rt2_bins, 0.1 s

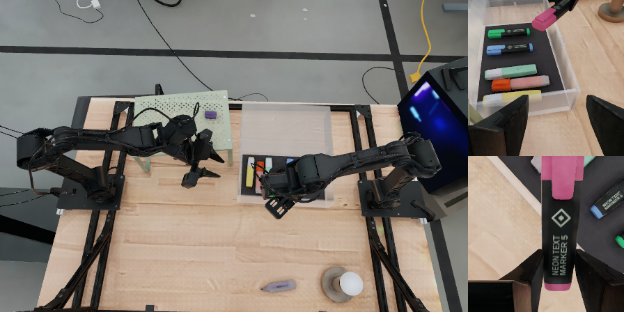R -28 -143 142, 9 7 -99, 71 -71 2, 23. L 46 68 172, -19 -80 -56, -98 21 3, 45. Camera -292 5 1032, 40 2 -91, 3 -100 -1

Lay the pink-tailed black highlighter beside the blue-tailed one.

0 140 118 120 126 130 105 255 149 135 131 126 129 130 109
